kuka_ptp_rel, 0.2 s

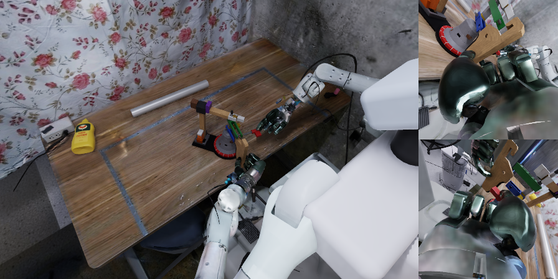R joints -53 -59 -15 -109 102 -69 -7, 369 -85 134, 15 99 0, -3 1 100, 14, tips 44 -144 240, 43 -167 239, 37 -138 147, 59 -137 142, 72 -143 123. L joints 92 66 19 -133 158 6 22, 310 42 107, 93 -29 -24, -30 -95 1, 12, tips -29 159 228, -29 182 227, -9 153 138, 12 156 132, 27 165 118. Camera -57 482 1002, 47 -35 -81, -59 -80 0

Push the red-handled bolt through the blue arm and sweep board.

R: PTP_REL {A1 0.73, A2 0.06, A3 -1.35, A4 -0.57, A5 1.56, A6 0.78, A7 -1.92}
R: GRIP(0.0)
L: GRIP(0.0)
